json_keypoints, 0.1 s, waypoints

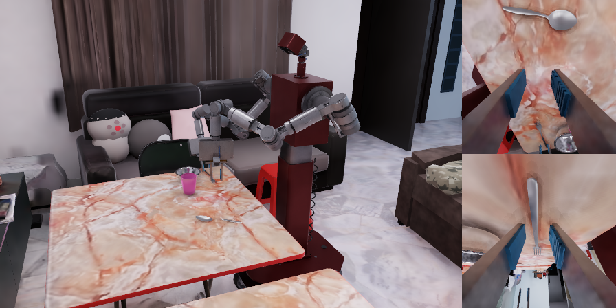R 387 -241 24, -1 54 -84, -100 -1 1, 32. L 457 134 137, 3 10 -100, 97 -26 0, 32. Camera 958 1674 834, -32 -88 -34, -94 35 0
{"right": {"points": [388.3, -306.0, 125.1, 413.0, -240.6, 24.2, 361.5, -240.9, 24.5]}, "left": {"points": [453.9, 122.3, 256.9, 482.4, 127.0, 137.5, 431.9, 140.6, 137.4]}}

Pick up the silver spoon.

{"right": {"points": [389.4, -317.5, 167.3, 415.4, -251.6, 67.0, 364.0, -251.8, 66.8]}, "left": {"points": [454.8, 124.6, 254.0, 482.1, 130.3, 134.5, 432.7, 143.5, 134.8]}}
